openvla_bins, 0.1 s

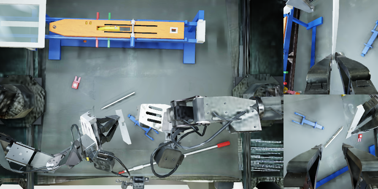R 17 77 588, -46 23 86, -88 -26 -40, 34. L -76 76 640, 71 -42 57, 3 82 57, 3. Camera 839, 0 -2 -100

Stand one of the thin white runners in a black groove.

128 128 128 128 128 128 142 126 128 127 119 132 118 0
